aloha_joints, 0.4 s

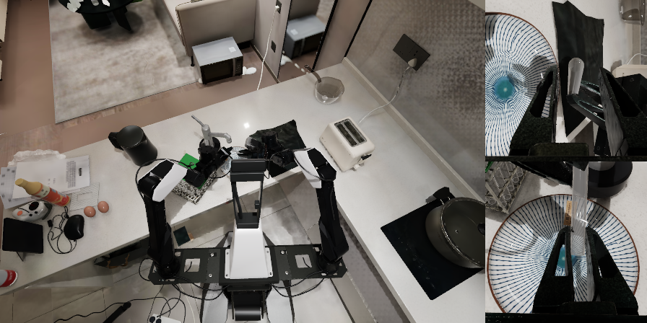R joints 32 116 -80 -18 30 -32, 431 21 106, 28 86 -44, 95 -31 0, 10. L joints -34 102 -49 -47 4 -55, 438 73 130, 75 -51 -42, 11 -53 84, 30. Camera -96 26 1042, 46 -1 -89, -2 -100 0
[-0.600, 1.787, -0.857, -0.821, 0.061, -0.960, 0.29, 0.565, 2.032, -1.389, -0.320, 0.527, -0.565, 0.10]

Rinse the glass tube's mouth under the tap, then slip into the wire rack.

[-0.590, 1.816, -0.892, -0.817, 0.052, -0.959, 0.29, 0.565, 2.032, -1.389, -0.320, 0.527, -0.565, 0.00]
